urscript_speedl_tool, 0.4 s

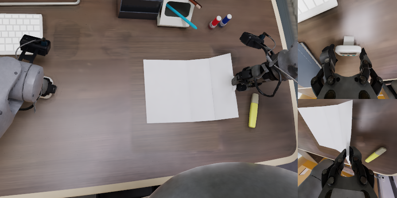R 439 762 245, -34 94 -2, 94 34 6, 8. L -141 820 215, 3 98 21, 99 0 -17, 72. Camera 850, 21 95 22, 98 -21 0

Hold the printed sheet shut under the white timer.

speedl(in_tool([0.000, -0.024, -0.025, 0.02, 0.00, 0.00]), a=5) # right
rq_move(255) # right
speedl(in_tool([0.000, 0.000, 0.000, 0.00, 0.00, 0.00]), a=5) # left
rq_move(126) # left
